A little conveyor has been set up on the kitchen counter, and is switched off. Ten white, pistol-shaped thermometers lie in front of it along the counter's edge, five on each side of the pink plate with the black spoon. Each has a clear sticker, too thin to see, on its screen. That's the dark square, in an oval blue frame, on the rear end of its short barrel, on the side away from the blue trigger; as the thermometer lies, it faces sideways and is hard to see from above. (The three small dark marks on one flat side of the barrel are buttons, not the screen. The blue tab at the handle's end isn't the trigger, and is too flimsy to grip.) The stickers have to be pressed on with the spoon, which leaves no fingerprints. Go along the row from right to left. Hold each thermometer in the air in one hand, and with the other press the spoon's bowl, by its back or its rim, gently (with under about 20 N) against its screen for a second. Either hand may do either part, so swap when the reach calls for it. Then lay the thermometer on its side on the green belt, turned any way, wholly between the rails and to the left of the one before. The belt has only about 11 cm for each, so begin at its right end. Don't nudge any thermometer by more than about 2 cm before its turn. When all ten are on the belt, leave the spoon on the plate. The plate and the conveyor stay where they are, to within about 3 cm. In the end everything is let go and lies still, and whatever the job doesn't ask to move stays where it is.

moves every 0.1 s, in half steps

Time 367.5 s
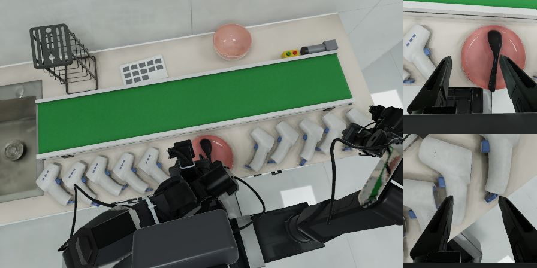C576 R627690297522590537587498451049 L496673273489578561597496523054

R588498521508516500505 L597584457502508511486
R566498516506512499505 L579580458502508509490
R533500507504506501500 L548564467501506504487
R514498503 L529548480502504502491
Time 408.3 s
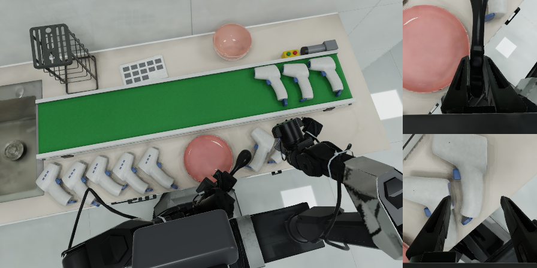C576 R573692288521591535583502444054 L520689259544572553579497438015

R500554498
R501576494
R504582493
R503572495
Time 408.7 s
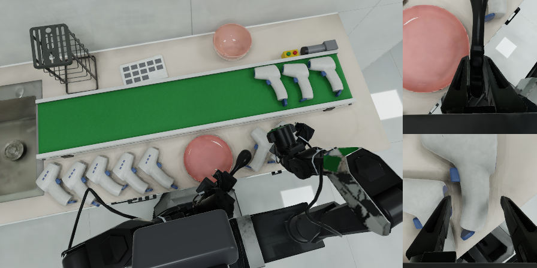C576 R573705288521591536583502445054 L520689259544572553579497438015

R506558493
R503538497
R503526497
R502514500498498500460
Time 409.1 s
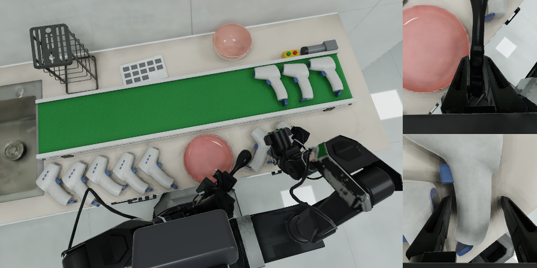C576 R573711287522591535583501445048 L520689259544572553579497438015

R502506500500498500460
R502504500500500500460
R502502498498502500462
R502502498498502500462
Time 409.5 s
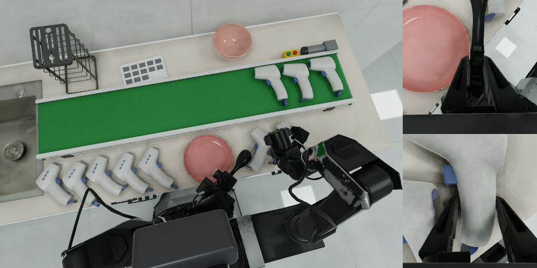C576 R573712287521591536584502445039 L520689259544572553579497438015

R502502498498500500462
hold
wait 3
R502476500
R502452500
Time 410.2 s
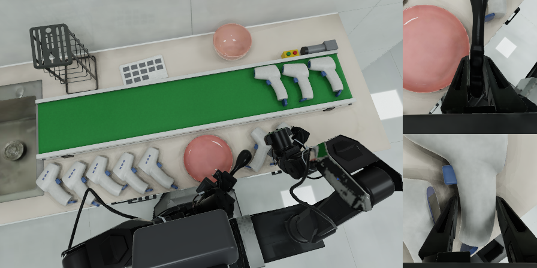C576 R574710285523592532584498446039 L520689259544572553579497438015

R494416507504504501490
R483392521509506504490
R456404533509526506490
R434426541509546508490
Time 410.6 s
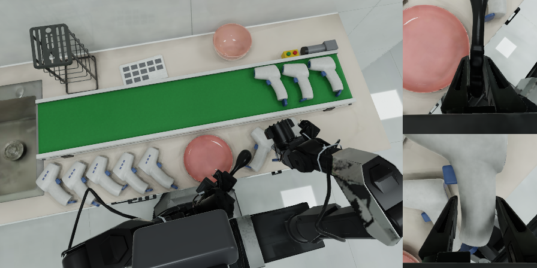C576 R573696286526592529576499435039 L520689259544572553579497438015

R415454545503550507490 L526502491500498502490
R411468544503554505490 L551504482498496502490
R408476539501558504490 L589502478498494502490
R404480537501558506490 L604502483497492503490
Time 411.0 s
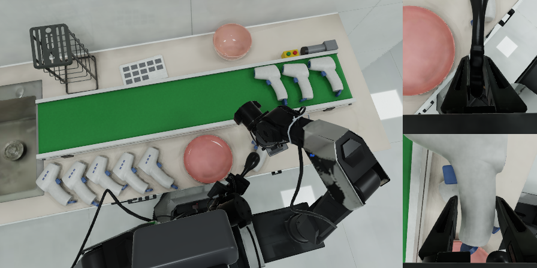C576 R555688294533593516536503407039 L531689256540574554582498442015

R414484530499550506490 L592498510498494500490
R423486524499544506490 L566498535
R443490516501532504490 L531498548
R456492513501520504490 L511496545
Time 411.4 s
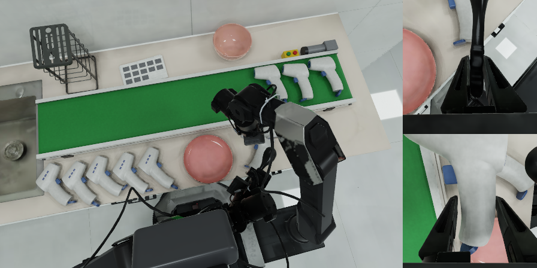C576 R543686297534594504507502400039 L542689261539574554583497444015

R474496507502508502490 L501498525
R485496505 L500500510
R492496500
R494494501
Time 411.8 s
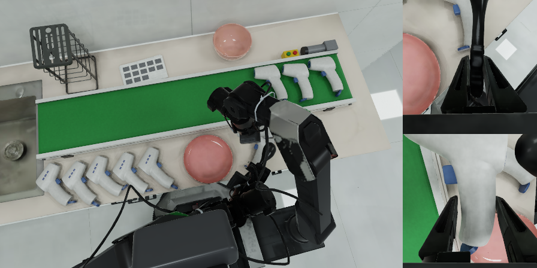C576 R541686298534594503504502400039 L541689264539574555583497444015

R494494501
R494496501
R496496501
R498496502
hold
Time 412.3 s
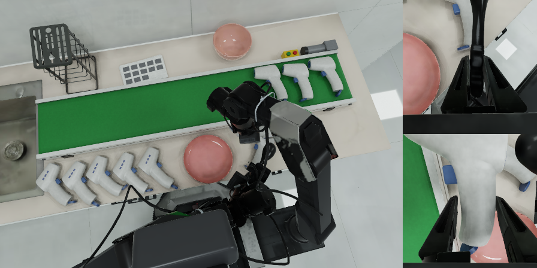C576 R541686298533594504505503400039 L541689264539574555583497444015

hold
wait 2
L500494508
L499488514
L498488518
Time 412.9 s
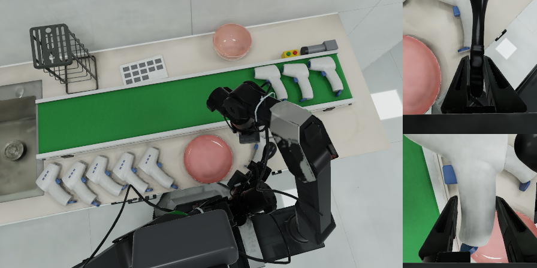C576 R541686298533594504505503400039 L542688265539574554583497444015

L498494518
L497498516
L497502514
L496502520
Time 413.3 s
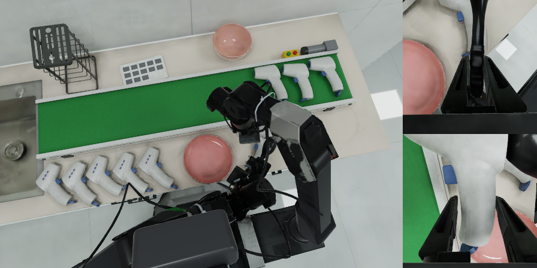C576 R541686298533594504505503400039 L541688267540574554583497444015

L496502526
L496500520
L495502513
R501502496 L498500510
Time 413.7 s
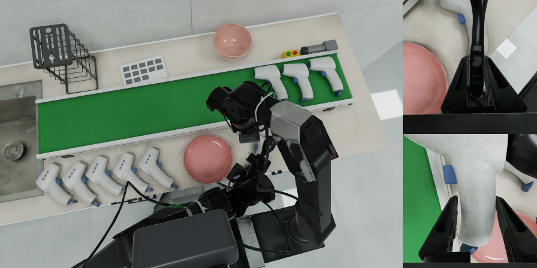C576 R541686299533594506505504400039 L541688269540575553582497443015

R501500496 L498500510
R501500496 L498500510
R501500496 L496500509
L496500509
L496500509
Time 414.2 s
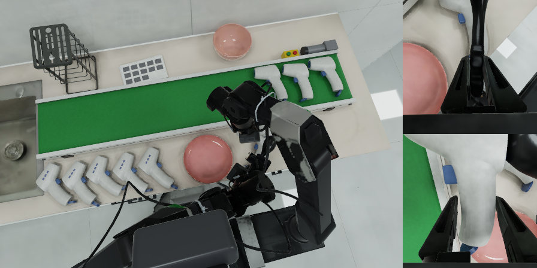C576 R541686299533594506505504400039 L541688269540575553582497443015

L496500507
L496498507
L498498508
L496498507
L496498507
L496498507
L498498508
R501502496 L498498489
L496496472
L496496462
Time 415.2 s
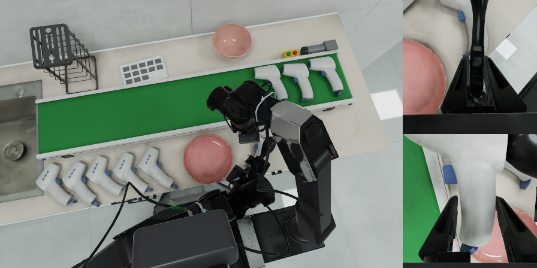C576 R540686298532595504504502400039 L541688267539574555583497445015

R503500503 L499494457
R502502519502482498490 L476498460498500502490
R503502533504464499490 L455502464
R504502550506446499490 L421502469499500504490
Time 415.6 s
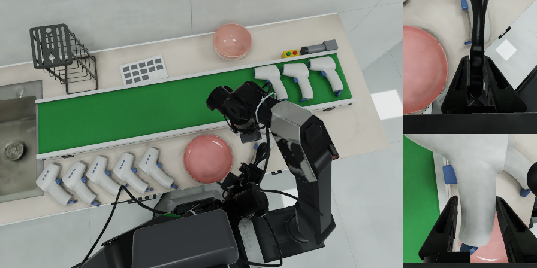C576 R540686301532594510524502403039 L535688263539574556584496446015

R508502559506436499490 L402504469
R509500563506434499490 L391506464499500504490
R511500564507434497490 L389508464497498503490
R511500564509434498490 L399508466
